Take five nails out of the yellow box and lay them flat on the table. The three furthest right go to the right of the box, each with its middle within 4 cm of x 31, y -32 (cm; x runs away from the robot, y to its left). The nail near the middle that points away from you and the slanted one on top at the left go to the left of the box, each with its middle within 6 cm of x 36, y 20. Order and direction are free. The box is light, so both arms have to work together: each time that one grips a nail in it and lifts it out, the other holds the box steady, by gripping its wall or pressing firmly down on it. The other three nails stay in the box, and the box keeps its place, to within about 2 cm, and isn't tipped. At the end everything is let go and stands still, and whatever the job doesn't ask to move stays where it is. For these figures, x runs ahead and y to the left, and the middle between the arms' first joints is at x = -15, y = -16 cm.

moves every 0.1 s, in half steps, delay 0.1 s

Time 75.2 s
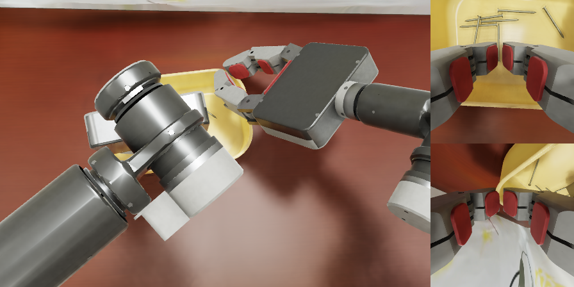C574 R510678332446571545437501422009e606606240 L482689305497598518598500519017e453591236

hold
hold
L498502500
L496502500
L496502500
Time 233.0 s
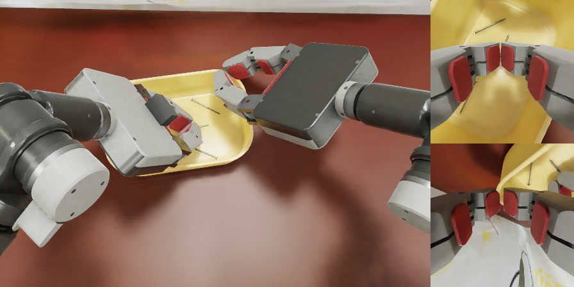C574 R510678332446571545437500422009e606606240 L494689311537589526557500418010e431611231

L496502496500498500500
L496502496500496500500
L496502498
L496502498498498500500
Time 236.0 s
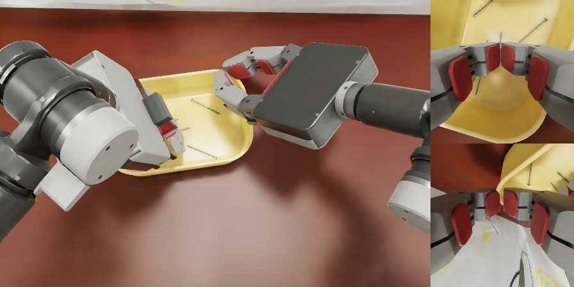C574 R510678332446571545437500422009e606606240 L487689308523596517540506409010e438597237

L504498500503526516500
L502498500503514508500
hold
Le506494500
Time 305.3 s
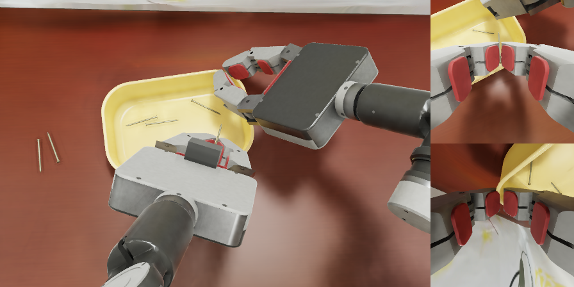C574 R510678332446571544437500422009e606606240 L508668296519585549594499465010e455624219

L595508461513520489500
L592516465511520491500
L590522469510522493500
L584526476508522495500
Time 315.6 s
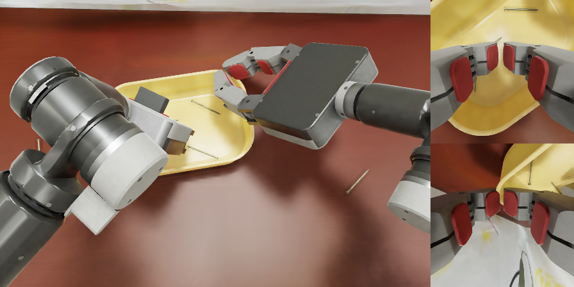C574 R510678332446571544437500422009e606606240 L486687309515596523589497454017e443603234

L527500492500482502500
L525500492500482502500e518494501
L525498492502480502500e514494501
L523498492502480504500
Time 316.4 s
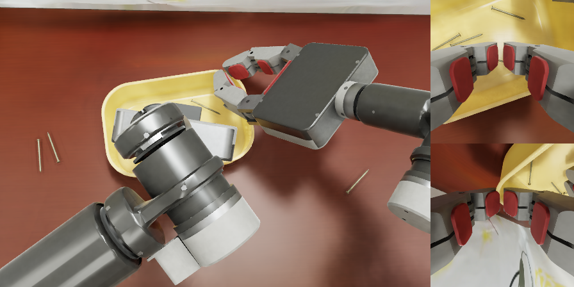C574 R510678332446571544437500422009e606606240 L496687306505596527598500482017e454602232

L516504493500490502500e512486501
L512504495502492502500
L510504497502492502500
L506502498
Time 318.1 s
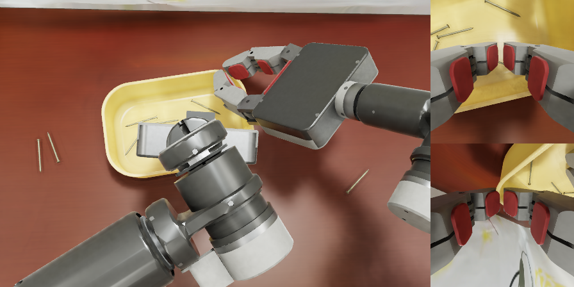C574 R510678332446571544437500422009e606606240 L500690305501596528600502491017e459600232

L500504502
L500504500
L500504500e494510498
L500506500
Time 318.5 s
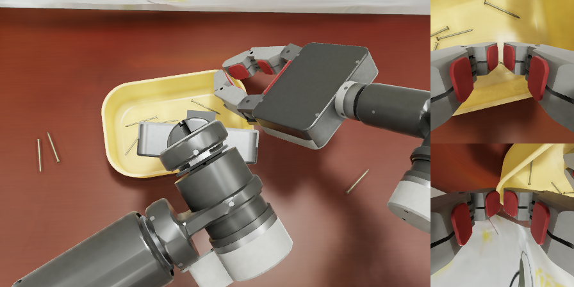C574 R510678332446571544437500422009e606606240 L500690305501596529600502490017e458600232

L500504500
hold
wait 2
L496502500
L494500500502500500500
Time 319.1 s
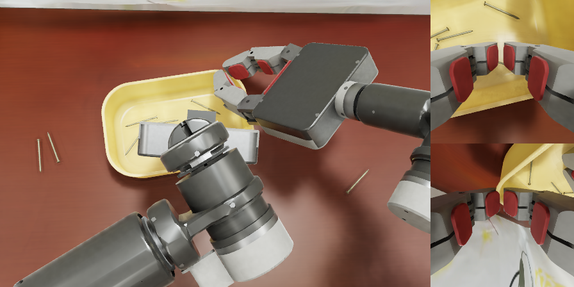C574 R510678332446571544437500422009e606606240 L500690306501596529600502490017e458600232

L494500502
L494502502
L492502503
L492502503502500500500
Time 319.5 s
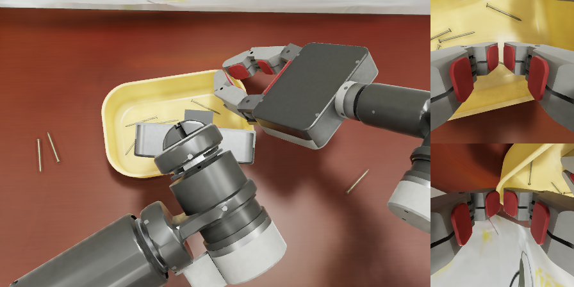C574 R510678332446571545437500422009e606606240 L499690306501595530600502490017e457601232

L494502502
L492502503
L490502503
L486502505
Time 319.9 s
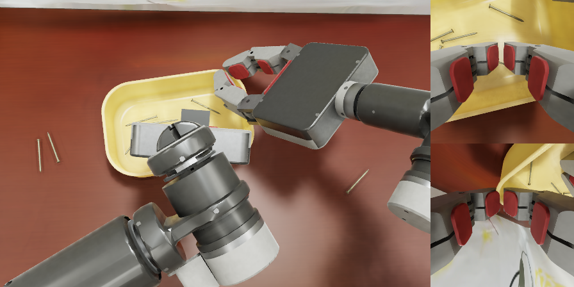C574 R510678332446571545437501422009e606606240 L498690307502595531600502490017e455603232

L484502507
L482502507
L500500500
L500500500
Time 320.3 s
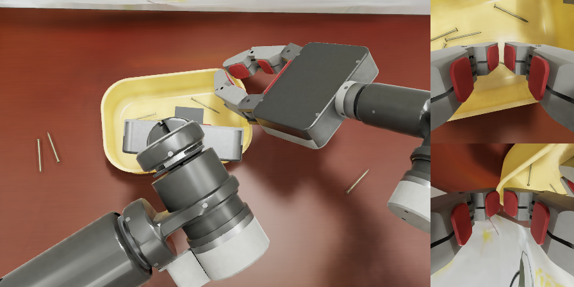C574 R510678332446571545437501422010e606606240 L496690308501595530600502490017e454603232

L504502498
L504504498
L504502498
hold
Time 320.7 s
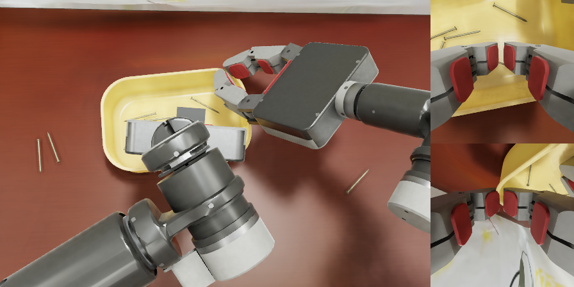C574 R510678332446571545437501422010e606606240 L496690307501595530600502490017e454603232

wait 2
L500502502502500496500
L500504502502500494500
L496504502
L494502502
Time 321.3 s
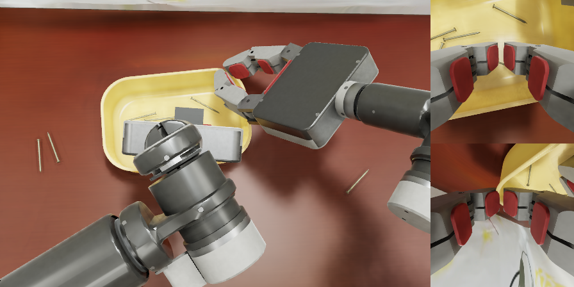C574 R510678332446571545437501422010e606606240 L496690308503595531600500490017e453604232

hold
L496502502
L496500502
L496500502
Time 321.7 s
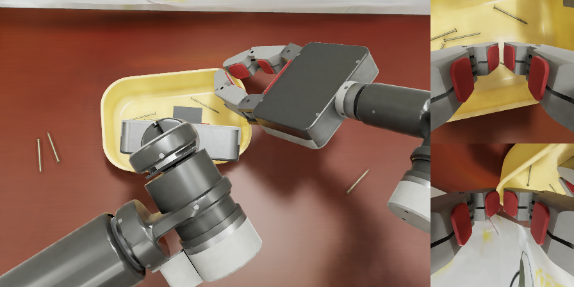C574 R510678332446571545437501422010e606606240 L496690308503595531600500490016e452604232

L494502502
L494500502
L494500502
L496500502
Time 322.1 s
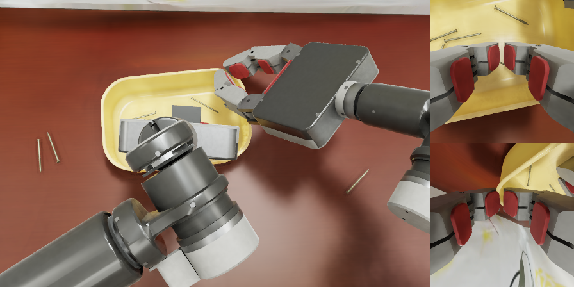C574 R510678332446571545437501422010e606606240 L496690308504595531600499490017e452604232

L496500502
L494502502
L494502502
L494500502
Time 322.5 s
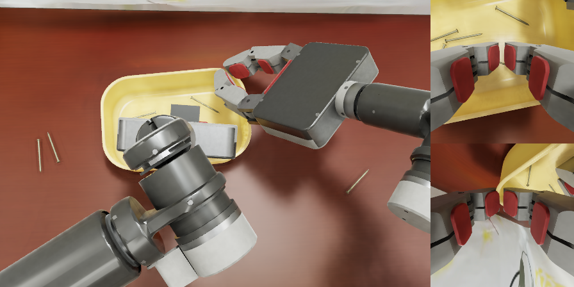C574 R510678332446571545437501422010e606606240 L495690309504595531599499490017e451604232

L494500502
L494502502
L494502502
L494500500
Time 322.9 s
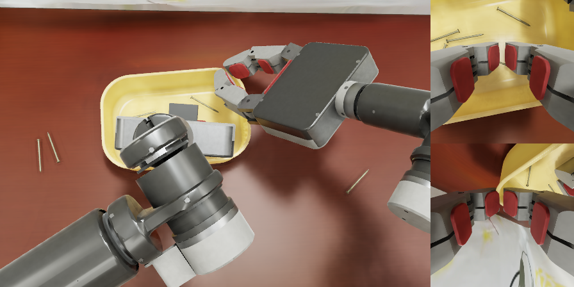C574 R510678332446571545437501422010e606606240 L495690309504595531599499490017e451604233

hold
hold
hold
hold
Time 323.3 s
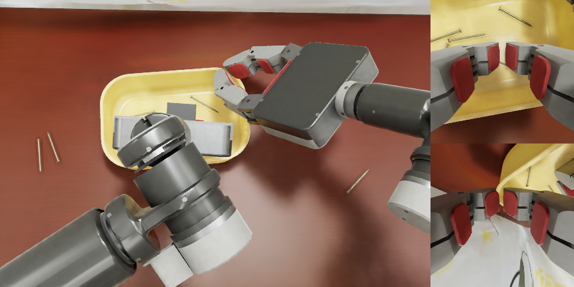C574 R510678332446571545437501422010e606606240 L494690309504595531600499490017e451604233

L500500500
L502500500
L504500498
L502498498
hold
L500498500
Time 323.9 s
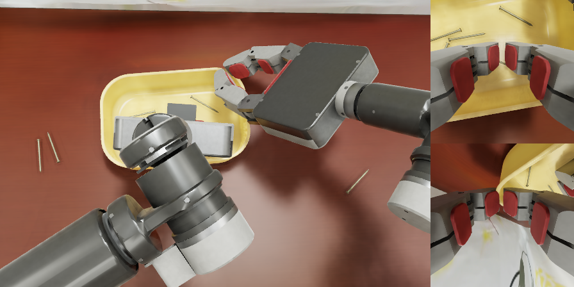C574 R510678332446571545437501422010e606606240 L494690309503595531600500490017e451604233

L498496502
L496494502
L496492502
L498496502
hold
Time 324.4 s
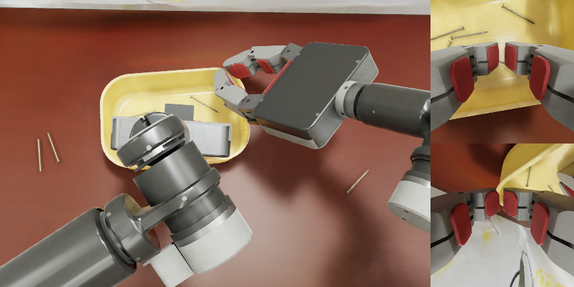C574 R510678332446571545437501422010e606606240 L493690309503595530600500491017e451604233

hold
hold
L498492502500502500529
L494486502500502500529
L494490504502500500508
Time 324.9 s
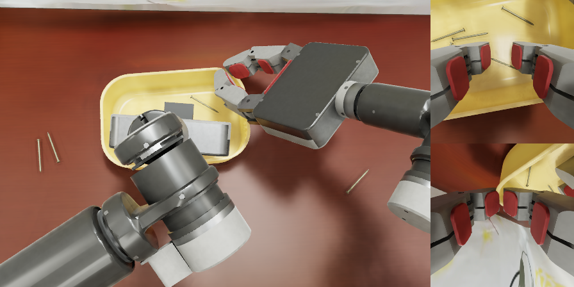C574 R510678332446571545437501422010e606606240 L493689309503595530599500490042e450604233

L496494502
hold
hold
hold
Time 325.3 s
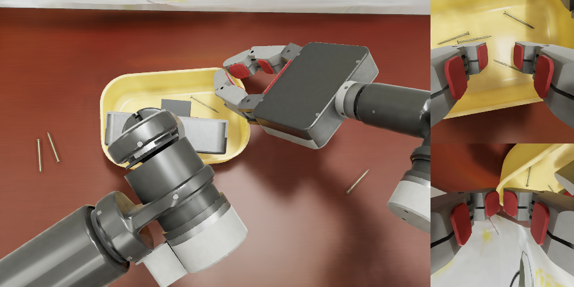C574 R510678332446571545437501422010e606606240 L492687309503595531599500490046e449604233

hold
L504502500500504498471
L508500497498510496471
L506500496498510496500
L506500498500508498500
L506500498500508498500
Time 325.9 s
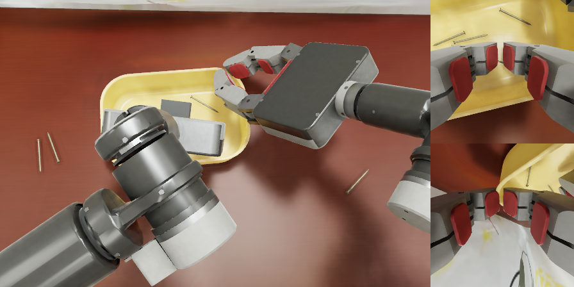C574 R510678332446571545437501422010e606606240 L493687309507595530599498484017e448604233

L506500498500508498500
L504502498500508498500
L504502498500506498500
L504502500500506498500
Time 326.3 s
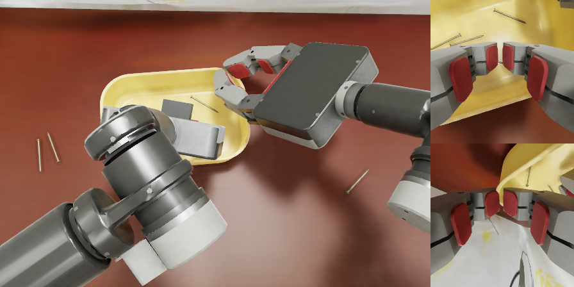C574 R510678332446571545437501422010e606606240 L494687308510595530598497478017e446605233

L504500498500506498500
L504500498500506498500
L506502500500508498500
L504502498500506500500
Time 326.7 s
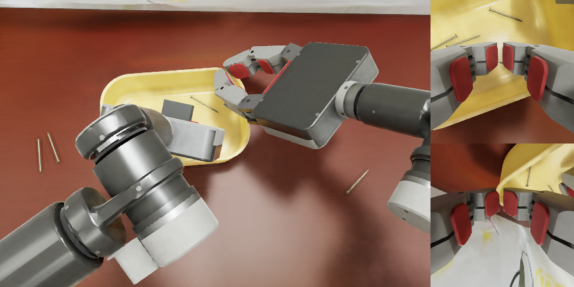C574 R510678332446571545437501422010e606606240 L495687308513595529596495473017e445605233

hold
L500502500
L500504502
hold
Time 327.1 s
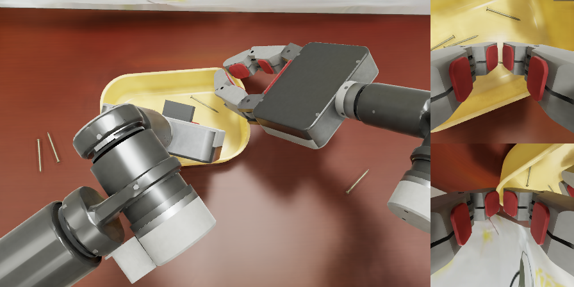C574 R510678332446571545437501422010e606606240 L496688308513595529596495472017e445606233

L500502500
L500504500
hold
hold
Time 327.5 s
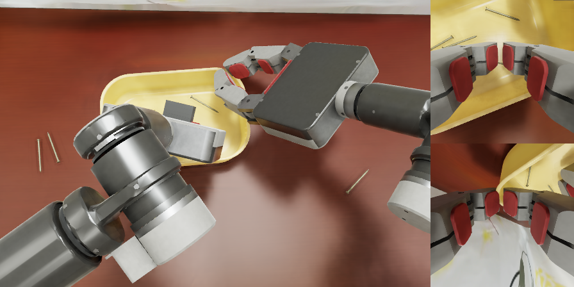C574 R510678332446571545437501422010e606606240 L496688308514595528596495472017e445606233

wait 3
L500502500
L500504500
L502506500
L500506500
L500504500
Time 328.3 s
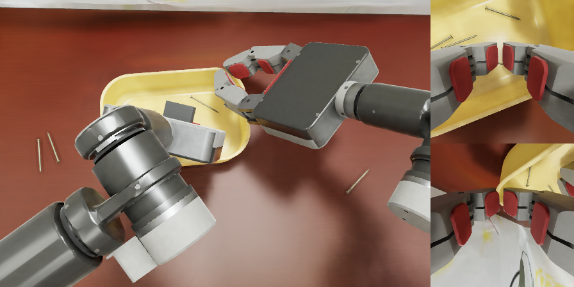C574 R510678332446571545437501422009e606606240 L496689308514595529596495472017e445606233

L500504500
hold
hold
hold
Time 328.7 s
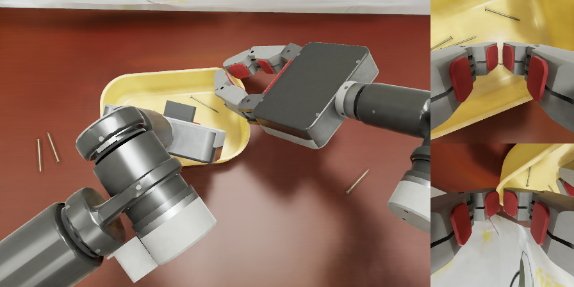C574 R510678332446571545437501422009e606606240 L496689309514595529596495472017e445606233

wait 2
L498502500
L496502500
L496502500
L496502502
L494500502
L496500500
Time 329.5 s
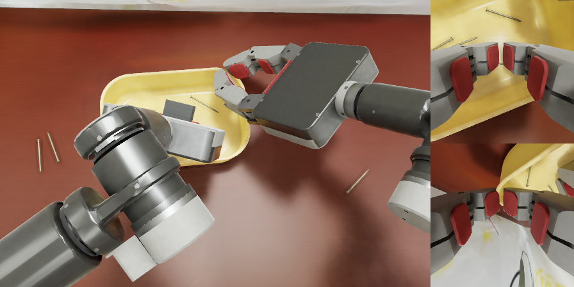C574 R510678332446571545437501422009e606606240 L496689309514595529596495471016e444606233

L496502500
L494502502
L494502502
L494500502
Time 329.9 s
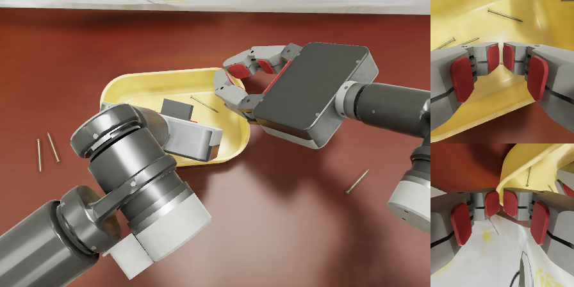C574 R510678332446571545437501422009e606606240 L495689309514595529596495471016e444606233

L496500502
L496502502
L494502502
L494500500
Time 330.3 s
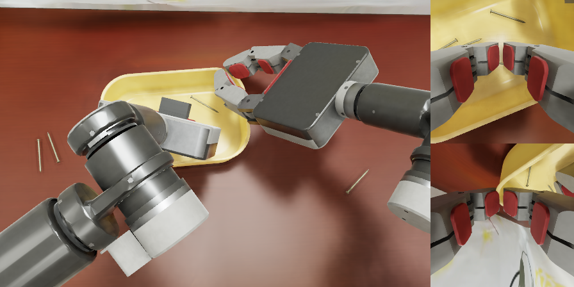C574 R510678332446571545437501422009e606606240 L494689310514595529596495471016e444606233

L496500500
hold
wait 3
L496502502
L492502503
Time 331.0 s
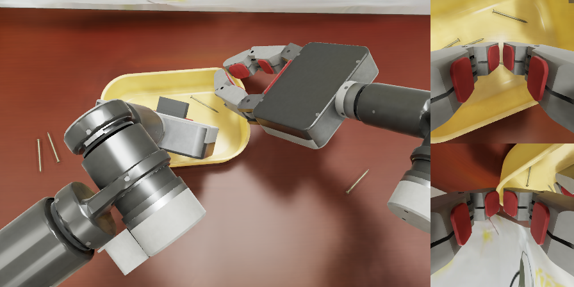C574 R510678332446571545437501422009e606606240 L493689310514595529596495471016e443606233

L494500502
L494500502
L494502502
L494502502
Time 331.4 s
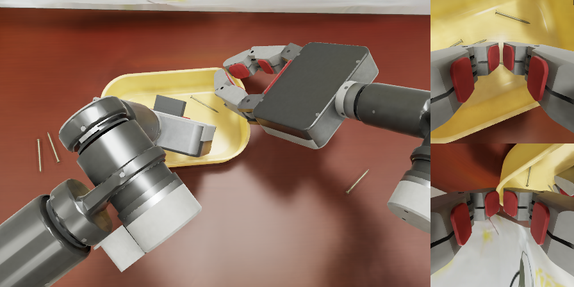C574 R510678332446571545437501422009e606606240 L492689311514595529596495471016e443606234

L494500502
L496500502
L494502502
L496502500
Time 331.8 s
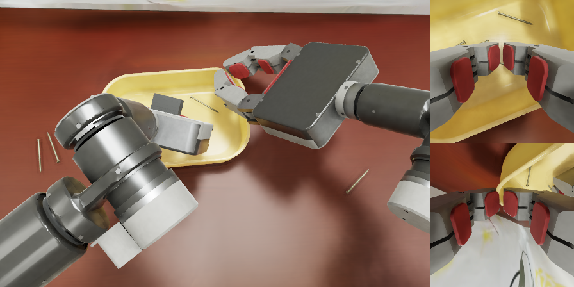C574 R510678332446571545437501422009e606606240 L491689311514595529596495471016e442605234

L496500500
L494500500
L496502502
L496502502
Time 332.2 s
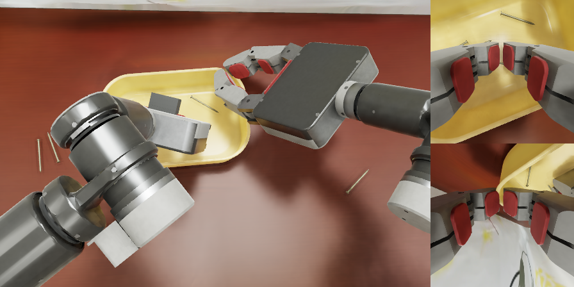C574 R510678332446571545437501422009e606606240 L490689312514595529596495471016e441605234

L496500502
L494500500
L494500502
L496502502
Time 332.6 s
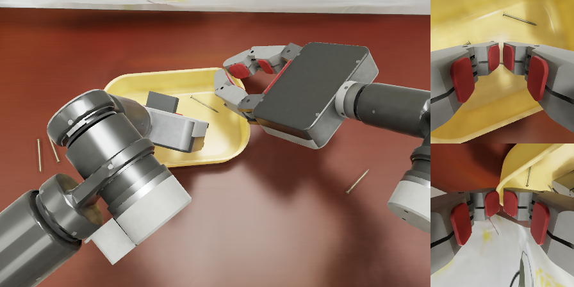C574 R510678332446571545437501422009e606606240 L490689312514595529596495471016e441605234

hold
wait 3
L498502500500504504500
L498502500502508506500
L498500498505510508500
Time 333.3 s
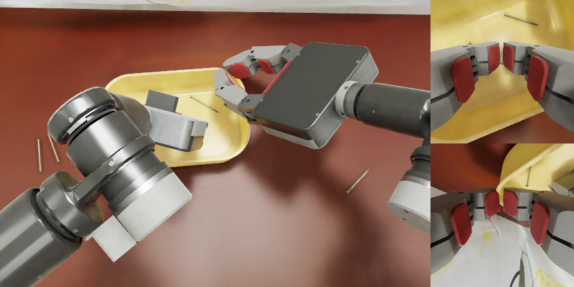C574 R510678332446571545437501422009e606606240 L489690312513595529595496470016e441605234

L498502498505510508500
L498502500502516504500
L498500498502522500500
L496500498502522500500
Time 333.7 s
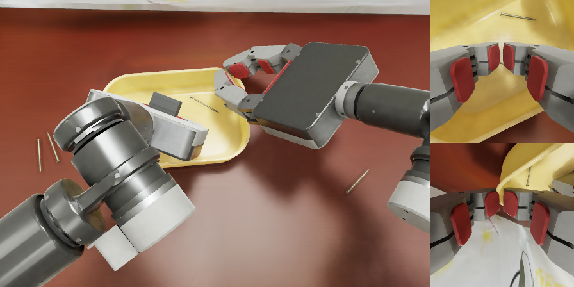C574 R510678332446571545437501422009e606606240 L489690312513594531591501459016e440606234

L496502498502522500500
L496500498502522498500e484512495
L494500498502522498500e484510495
L498502498502522498500
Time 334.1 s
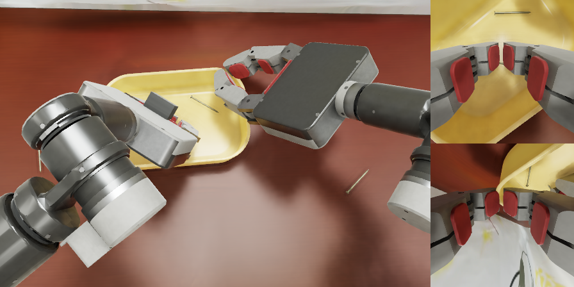C574 R510678332446571545437501422009e606606240 L488689312519594529582502443016e436607233

L496502498502522500500
L496500498502522500500
L496500500502522498500
L496500500500512498500
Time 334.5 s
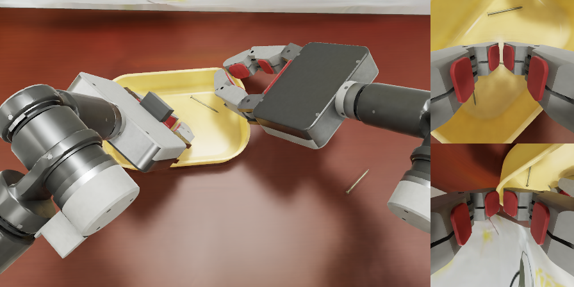C574 R510678332446571545437501422009e606606240 L488689311525593527570502429016e432607234

hold
hold
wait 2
L498500500502506500500
L496500502502514500500
